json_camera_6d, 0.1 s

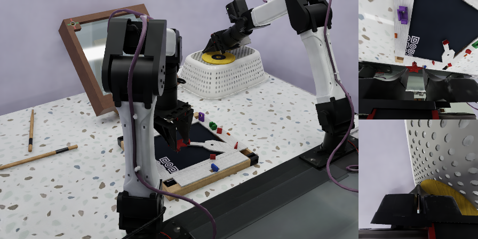R 103 -252 1490, -47 23 85, 37 93 -4, 0. L -4 51 999, 2 85 53, 63 -42 65, 40. Camera 654, 0 -86 -51
{"right": {"position": [0.103, -0.252, 1.490], "rotation": [0.798, -0.297, 0.525, 0.375, 0.926, -0.045], "gripper": 0.000}, "left": {"position": [-0.004, 0.051, 0.999], "rotation": [-0.776, -0.325, 0.541, 0.631, -0.420, 0.652], "gripper": 0.040}}

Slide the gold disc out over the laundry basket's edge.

{"right": {"position": [0.106, -0.250, 1.490], "rotation": [0.800, -0.302, 0.518, 0.382, 0.923, -0.051], "gripper": 0.000}, "left": {"position": [-0.004, 0.051, 0.999], "rotation": [-0.776, -0.325, 0.541, 0.631, -0.420, 0.652], "gripper": 0.000}}
